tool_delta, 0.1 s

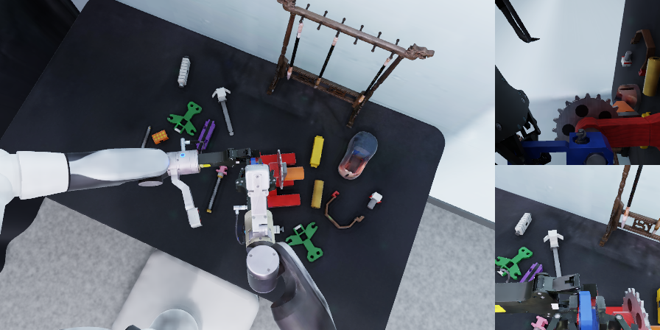R 16 818 199, -4 45 89, 100 -1 6, 20. L 16 863 235, 99 0 10, -1 100 1, 23. Camera 1029, 0 97 24, 100 0 0

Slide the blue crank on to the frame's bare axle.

R500500500500500500501 L506500500500501500477
